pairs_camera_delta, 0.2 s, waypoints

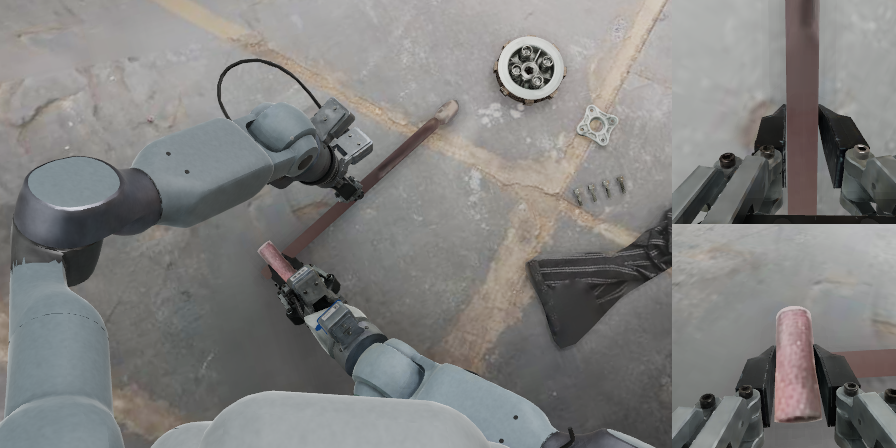R -90 62 1421, -54 -50 68, 75 -65 13, 26. L 32 -52 1468, 36 20 91, 65 64 -40, 20. Camera 1442, 0 -20 -98

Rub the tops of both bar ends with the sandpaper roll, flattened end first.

R: position x=-10 y=+17 z=+0 rotation rx=-0.9 ry=+0.1 rz=-0.6 grip=-26 | L: position x=-3 y=+1 z=+3 rotation rx=+0.0 ry=-0.5 rz=+0.2 grip=-20
